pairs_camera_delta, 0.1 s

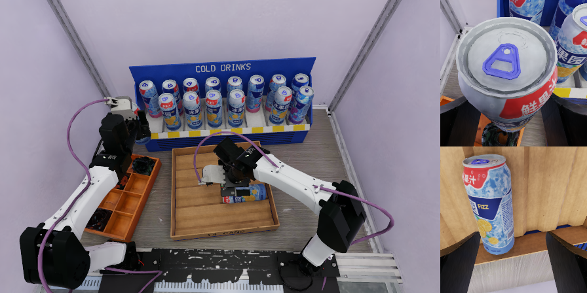R 70 128 827, -19 37 91, -8 -93 36, 79. L -304 -88 813, -11 -68 73, 99 -10 6, 65. Camera 892, -2 -56 -83

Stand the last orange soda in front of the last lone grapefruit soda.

R: position x=+10 y=+10 z=-2 rotation rx=-2.2 ry=+1.7 rz=-1.1 grip=+1 | L: position x=+1 y=-7 z=-2 rotation rx=+1.5 ry=+0.4 rz=-0.3 grip=-41
